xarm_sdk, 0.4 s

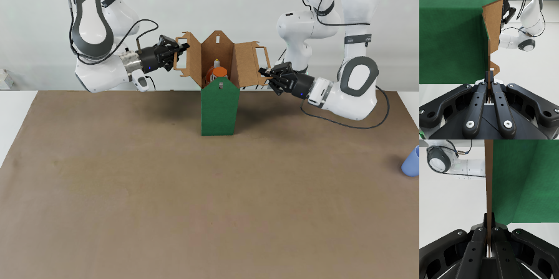R 254 -85 298, -50 86 0, 0 0 -100, 3. L 329 170 259, -50 -87 1, 0 1 100, 3. Camera 1045 -31 878, -58 3 -81, 2 100 2
right.set_servo_cartesian([253.7, -84.9, 298.0, -90.0, 0.2, 30.2])
right.set_gripper_position(30)
left.set_servo_cartesian([329.3, 170.0, 259.3, 89.6, -0.1, -29.7])
left.set_gripper_position(27)

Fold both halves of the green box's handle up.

right.set_servo_cartesian([252.5, -76.0, 302.7, -90.1, 0.3, 30.2])
right.set_gripper_position(4)
left.set_servo_cartesian([327.8, 161.3, 282.9, 89.6, -0.2, -29.8])
left.set_gripper_position(0)
